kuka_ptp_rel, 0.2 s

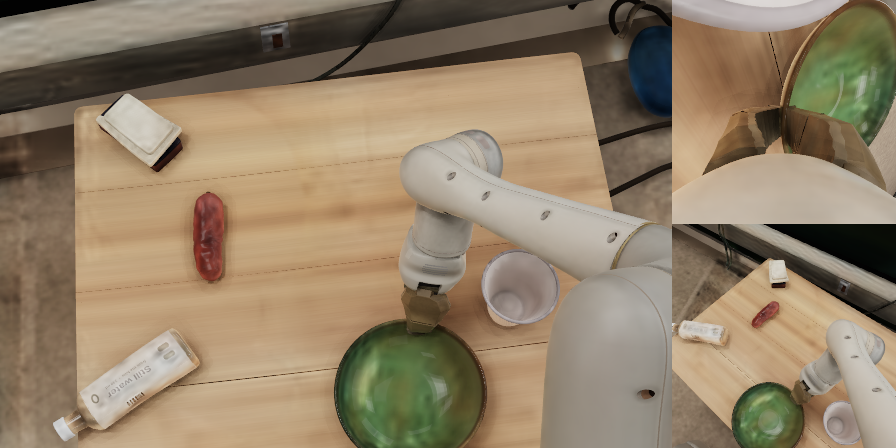R joints -7 59 40 76 -12 81 -223, 460 -100 43, -55 15 -82, -79 22 57, 10. Camera 154 54 1334, 34 -4 -94, -12 -99 0

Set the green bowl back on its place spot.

PTP_REL {A1 -0.35, A2 -3.02, A3 0.44, A4 0.38, A5 1.69, A6 2.14, A7 0.35}
GRIP(0.0)
